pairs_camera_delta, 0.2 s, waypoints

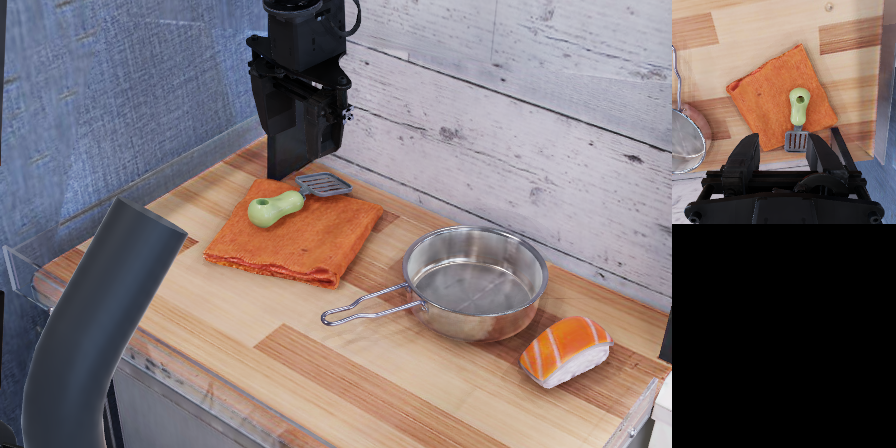R -26 -69 702, 4 80 60, -68 -42 60, 41. Camera 445, 0 -81 -59

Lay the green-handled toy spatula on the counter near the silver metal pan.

position x=-8 y=+22 z=+26 rotation rx=-1.2 ry=-0.2 rz=+2.0 grip=-1
